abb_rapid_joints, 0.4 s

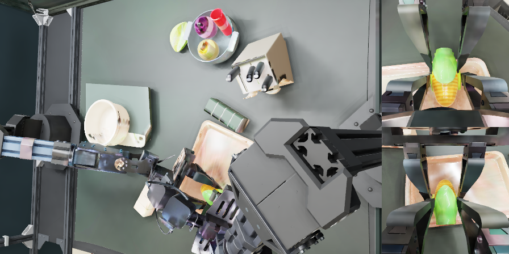R joints 41 10 39 -64 49 117, -128 -108 52, 32 58 -75, 88 -48 1, 31. L joints -7 29 13 -81 16 97, -122 -96 32, -36 -65 -67, -87 48 0, 41. Camera 0 -500 746, 4 55 -84, 4 -84 -55
T_ROB_R: MoveAbsJ [41.2,9.5,39.3,-64.0,48.7,116.9], vmax, fine, tool0;
T_ROB_R: g_MoveTo 31.1;
T_ROB_L: MoveAbsJ [-6.8,29.3,12.9,-80.6,16.1,97.3], vmax, fine, tool0;
T_ROB_L: g_MoveTo 40.7;

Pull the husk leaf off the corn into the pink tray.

T_ROB_R: MoveAbsJ [41.5,8.4,39.6,-64.2,48.2,116.5], vmax, fine, tool0;
T_ROB_R: g_MoveTo 24.7;
T_ROB_L: MoveAbsJ [-6.9,29.2,13.1,-79.0,15.7,95.7], vmax, fine, tool0;
T_ROB_L: g_MoveTo 33.9;
